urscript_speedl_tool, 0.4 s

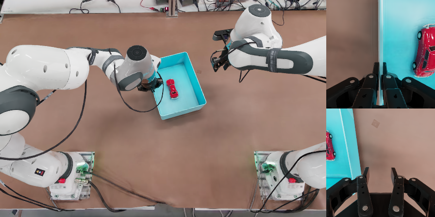R 259 838 494, -10 99 -2, 96 10 25, 46. L -75 932 427, 10 99 4, 95 -10 28, 5. Camera 1036, -2 94 33, 100 2 0

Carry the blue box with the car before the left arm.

speedl(in_tool([0.000, 0.000, 0.000, 0.00, 0.00, 0.00]), a=5) # right
rq_move(125) # right
speedl(in_tool([0.000, 0.000, -0.001, 0.00, 0.00, 0.00]), a=5) # left
rq_move(254) # left
